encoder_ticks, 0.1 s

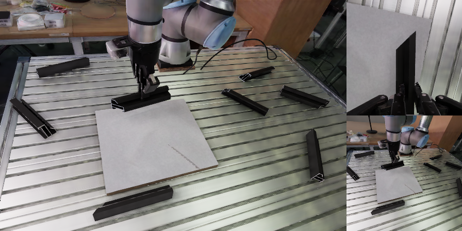R joints 34 -101 141 -130 -90 -158, 287 -185 88, 0 1 -100, -98 -21 -1, 17. Camera 744 -295 494, -63 30 -72, 30 95 13
2431,895,3656,570,1027,254,17

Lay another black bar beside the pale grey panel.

2248,887,3652,582,1026,175,0
